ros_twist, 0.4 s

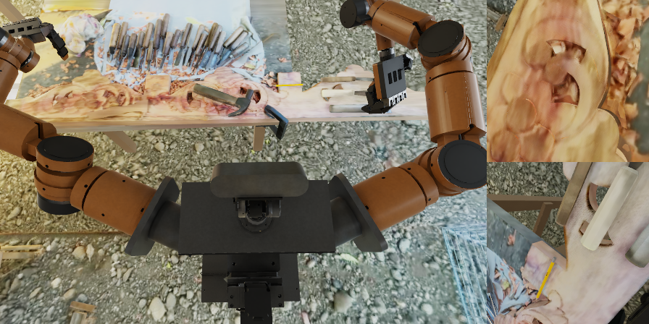R 415 -469 134, 35 29 -89, 92 -27 28, 57, tips -97 -73 150, -107 -130 155, -84 -149 151, -37 -90 43, -19 -109 35. L 662 831 112, -12 -12 -99, 38 91 -16, 150, tips -95 47 167, -182 206 114, -157 229 113, -37 90 43, -18 109 36. Camera -152 24 1037, 32 0 -95, -1 -100 -1

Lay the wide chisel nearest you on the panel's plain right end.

finished: true
